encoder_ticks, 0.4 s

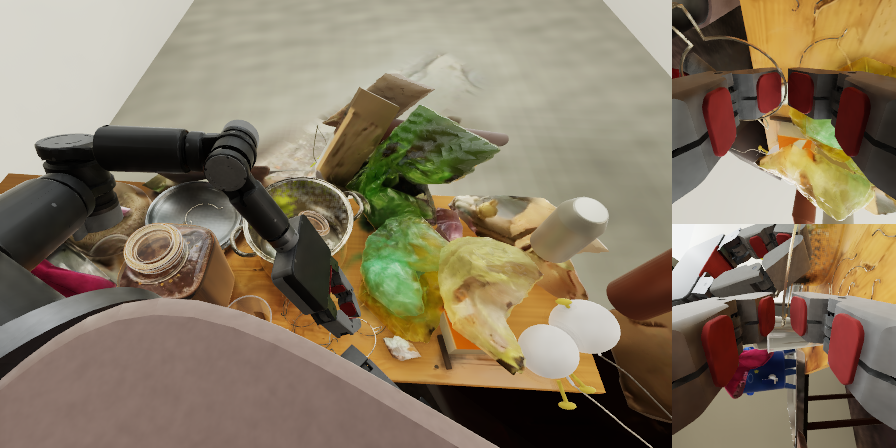R joints -118 73 -158 82 -5 29 -108, 196 78 144, 32 95 -7, -2 -7 -100, 23. L joints 30 59 -11 -92 98 -59 6, 269 99 110, 1 -52 -85, 88 41 -25, 7. Torso joints 320. Base. Head 29 56. Camera 71 39 793, 49 26 -83, 48 -88 1
702,2882,252,2980,1991,2379,824,23,2389,2721,1926,1006,3164,1378,2112,7,320,0,0,2048,2374,2686

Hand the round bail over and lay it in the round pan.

702,2882,252,2980,1991,2379,824,35,2389,2721,1926,1006,3164,1378,2112,6,320,0,0,2048,2374,2686
